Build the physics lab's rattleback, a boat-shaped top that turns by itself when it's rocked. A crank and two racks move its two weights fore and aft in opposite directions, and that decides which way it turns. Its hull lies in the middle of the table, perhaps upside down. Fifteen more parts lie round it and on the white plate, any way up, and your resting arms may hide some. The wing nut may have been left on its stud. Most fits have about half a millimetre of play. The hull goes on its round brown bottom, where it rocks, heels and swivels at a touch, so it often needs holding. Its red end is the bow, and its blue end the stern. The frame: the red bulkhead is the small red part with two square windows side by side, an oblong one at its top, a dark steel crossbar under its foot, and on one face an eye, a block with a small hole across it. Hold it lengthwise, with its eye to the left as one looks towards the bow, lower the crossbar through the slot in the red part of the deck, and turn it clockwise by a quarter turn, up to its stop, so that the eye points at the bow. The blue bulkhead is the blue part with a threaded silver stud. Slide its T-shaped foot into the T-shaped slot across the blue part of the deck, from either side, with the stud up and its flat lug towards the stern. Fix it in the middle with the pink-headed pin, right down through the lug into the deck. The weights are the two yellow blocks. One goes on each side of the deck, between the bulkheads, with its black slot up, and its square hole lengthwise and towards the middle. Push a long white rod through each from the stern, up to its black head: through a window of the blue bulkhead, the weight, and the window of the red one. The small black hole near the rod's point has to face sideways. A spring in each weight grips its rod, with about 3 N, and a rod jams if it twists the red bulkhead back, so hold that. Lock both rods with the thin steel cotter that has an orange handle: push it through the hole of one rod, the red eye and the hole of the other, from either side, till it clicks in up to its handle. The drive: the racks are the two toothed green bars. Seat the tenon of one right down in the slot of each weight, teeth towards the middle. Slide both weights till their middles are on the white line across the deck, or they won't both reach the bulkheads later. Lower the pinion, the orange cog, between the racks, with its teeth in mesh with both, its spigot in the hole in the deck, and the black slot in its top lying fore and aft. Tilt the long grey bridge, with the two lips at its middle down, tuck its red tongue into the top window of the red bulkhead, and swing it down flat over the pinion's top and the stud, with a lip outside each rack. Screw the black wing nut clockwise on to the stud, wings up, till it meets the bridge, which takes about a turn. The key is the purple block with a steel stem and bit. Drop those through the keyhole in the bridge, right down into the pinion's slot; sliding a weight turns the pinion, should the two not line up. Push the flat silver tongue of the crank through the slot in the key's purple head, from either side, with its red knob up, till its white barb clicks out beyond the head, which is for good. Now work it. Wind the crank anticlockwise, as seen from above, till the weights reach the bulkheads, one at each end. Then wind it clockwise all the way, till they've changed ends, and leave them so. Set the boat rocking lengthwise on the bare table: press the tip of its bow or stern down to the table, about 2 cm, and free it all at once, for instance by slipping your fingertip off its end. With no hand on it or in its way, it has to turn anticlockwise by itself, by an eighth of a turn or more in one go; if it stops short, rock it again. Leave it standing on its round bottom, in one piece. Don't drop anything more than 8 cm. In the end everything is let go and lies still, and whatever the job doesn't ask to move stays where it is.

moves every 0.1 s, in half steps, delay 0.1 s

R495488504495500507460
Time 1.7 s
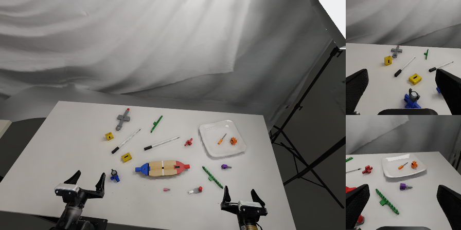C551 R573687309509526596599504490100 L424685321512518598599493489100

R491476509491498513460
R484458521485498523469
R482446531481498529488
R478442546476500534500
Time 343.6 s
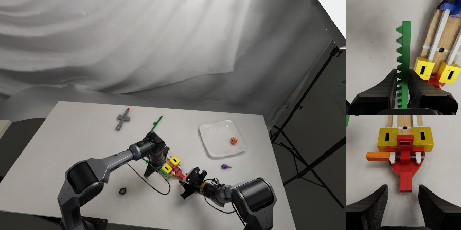C551 R521726332445565553570501572044 L490708337500600500554500584016

R487508515
R486504518
R490500516
R493496512
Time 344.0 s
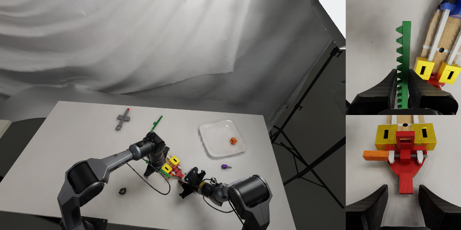C551 R520728333446566552570501572044 L490708337500600500554500584016

R494494510
R494494510
R494494510
R494494510
R495494507
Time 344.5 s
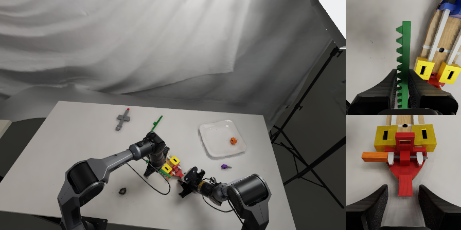C551 R519728334445565552570500572044 L490708337500600500554500584016

R497496504
hold
R500500500500500500462
R500500500500500500462
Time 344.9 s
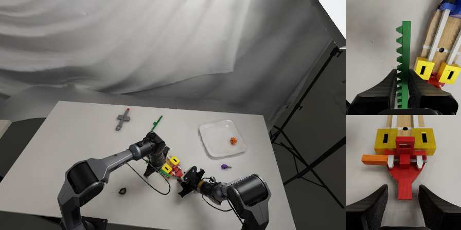C551 R519727335445565553569500572038 L490708337500600500554500584016

R500500500501500502476
R500500500500500500489
R500500500500500500489
R500500500500500500489
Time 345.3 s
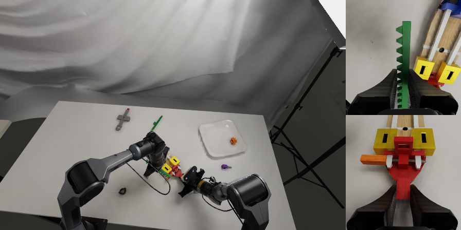C551 R519727335445565553569499572018 L490708337500600500554500584016

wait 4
R492500497 L500502500
R482502495 L501504502502500499490
R464500491500496500490 L500504500
R449500487500492500490 L499506498
R446500480502488499490 L498506496501500502490
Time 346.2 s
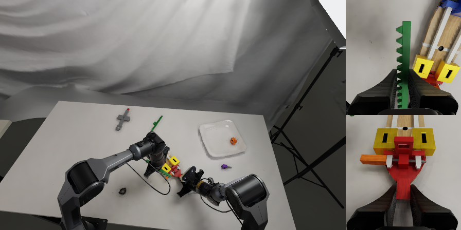C551 R517728335446565554571500571018 L490708337501600500554499584016

R446498471502484499490 L496506497
R453498463502480499490 L496508495500500504490
R455498458504478498490 L496510495
R457496454504478498490 L496510495
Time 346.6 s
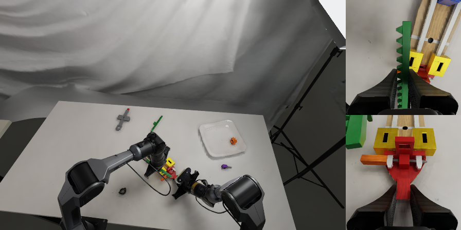C551 R511728332444565552569501572018 L490708337500600501554499584016

R460496451504476498490 L496508495
R471498459504480498490 L496508497
R478498460504482498490 L496508497500500504490
R479498461504482498490 L496508497
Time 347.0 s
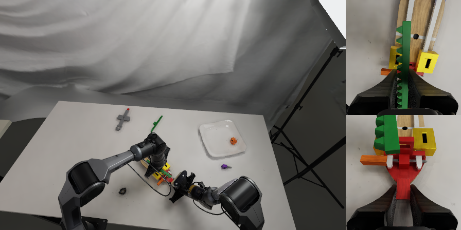C551 R507728328441565549565501576018 L490708337500600501554499584016

R479498461504482498490 L496506497
R481498461504480498490 L496504497
R481498461504480498490 L499504498
R482496464504482498490
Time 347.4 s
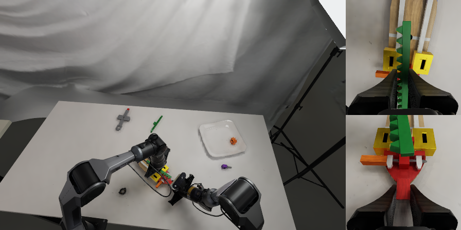C551 R505728326440564548563501578018 L490709337498600501554500584016

R485498465503482496490 L502502499503500501490
R485498465503482496490
R487498469503484496490 L502502499
R488498470503484496490 L502502499
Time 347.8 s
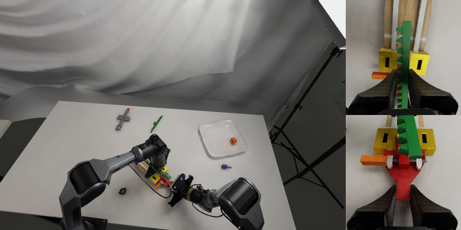C551 R505728324439564546562501579018 L490710336497600502554500584016

R489498474503486496490 L502502499501500502490
R490498476503486496490 L500502500
R490500476503486496490
R490500476503486496490
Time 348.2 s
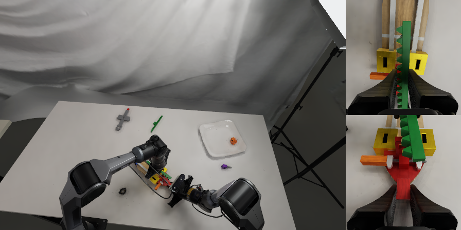C551 R504727324439564546561501579018 L490710336497600502554500584016

R492500479504488498490
R495500485502492499490
R498500492
hold
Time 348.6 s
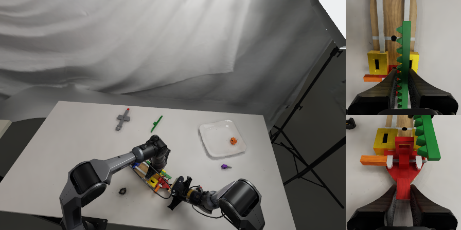C551 R503727321437565544557499582018 L490710336497600502554500584016

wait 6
L505504506502502499490
L509506509499504498490
L511508513499506498490
L510508511
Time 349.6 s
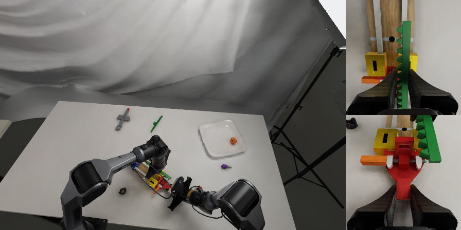C551 R503727321437564543556499583018 L490711337496600502555500584016

L506510508
L504512505
L502508504
L500506500
